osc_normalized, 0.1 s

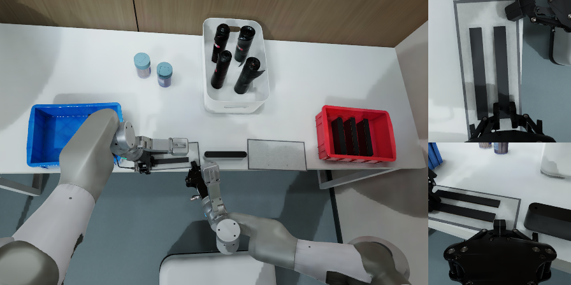R 491 138 13, 83 30 -47, 33 -94 0, 0. L 501 271 14, 2 -26 -97, -100 -9 0, 15. Camera 298 210 875, 29 -15 -94, -2 -99 15

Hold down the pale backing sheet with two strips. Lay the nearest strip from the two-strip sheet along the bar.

[0.000, 0.000, 0.000, 0.000, 0.000, 0.000, 1.00, 0.012, 0.006, 0.013, 0.001, -0.008, 0.003, 0.71]
